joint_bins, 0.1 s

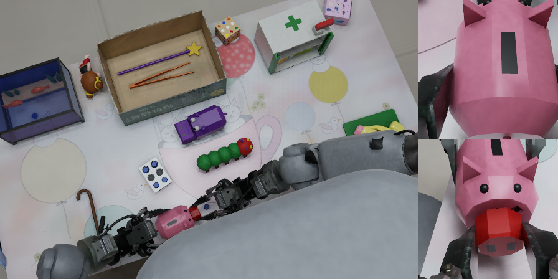R joints -37 51 -63 77 10 21 -13, 187 38 58, -5 84 -55, 98 14 14, 34. L joints 85 -63 -18 -82 15 -22 55, 179 99 57, 11 -79 -61, -99 -14 1, 66. Camera 99 33 1221, 21 -7 -97, -31 -95 0

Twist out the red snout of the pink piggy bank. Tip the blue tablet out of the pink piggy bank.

128 129 132 125 138 125 115 0 128 128 128 127 128 128 128 75
